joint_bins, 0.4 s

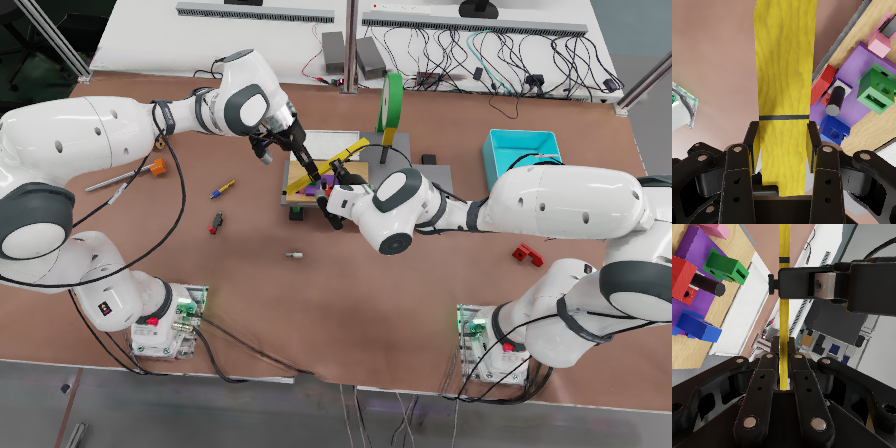R joints 63 -3 0 -132 -104 147 19, 362 11 330, 81 40 -43, 25 43 87, 8. L joints -48 -3 6 -122 -32 123 -147, 346 69 315, -20 -41 -89, 81 44 -38, 37. Camera -163 -22 1113, 41 2 -91, 7 -100 1

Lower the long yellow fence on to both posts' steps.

128 128 128 128 128 128 128 0 128 128 128 128 128 128 128 153
